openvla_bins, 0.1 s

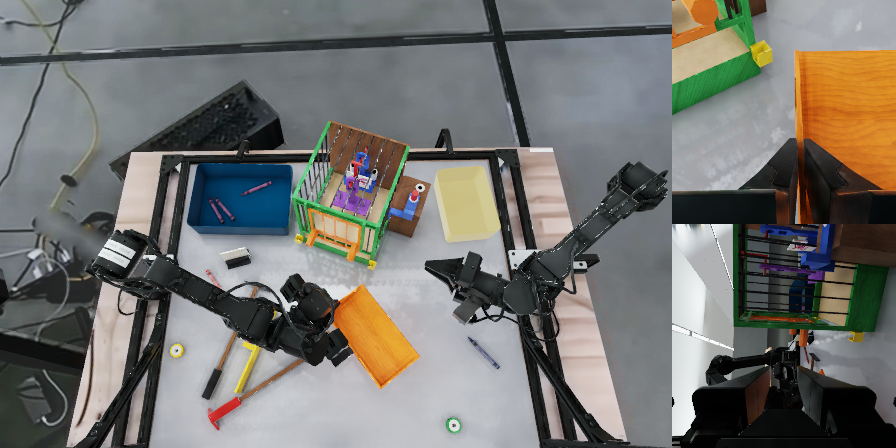R 197 88 871, -89 -32 32, 19 38 91, 26. L -3 180 938, 64 -18 74, 59 73 -34, 3. Camera 1026, -1 -40 -92

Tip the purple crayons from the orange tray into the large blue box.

128 128 128 128 128 128 84 148 130 130 128 133 139 0
